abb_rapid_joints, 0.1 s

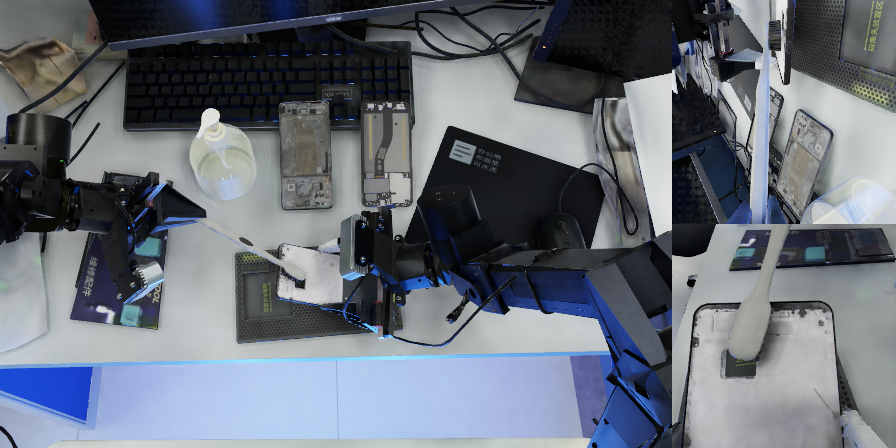R joints 28 104 41 19 -51 -39, 271 -13 55, 2 90 -44, 100 -4 -2, 74. L joints -2 88 60 -40 55 162, 316 149 155, 14 -83 -54, -3 54 -84, 7. Camera -2 -4 866, 39 -2 -92, -1 -100 1
T_ROB_R: MoveAbsJ [27.6,104.0,40.8,19.1,-51.4,-39.2], vmax, fine, tool0;
T_ROB_R: g_MoveTo 74.2;
T_ROB_L: MoveAbsJ [-2.1,88.0,59.6,-40.1,55.1,162.4], vmax, fine, tool0;
T_ROB_L: g_MoveTo 7.1;

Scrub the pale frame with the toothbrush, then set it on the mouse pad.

T_ROB_R: MoveAbsJ [27.5,103.9,40.9,18.9,-51.3,-38.7], vmax, fine, tool0;
T_ROB_R: g_MoveTo 33.4;
T_ROB_L: MoveAbsJ [-2.1,87.0,59.0,-47.6,54.0,163.9], vmax, fine, tool0;
T_ROB_L: g_MoveTo 0.2;
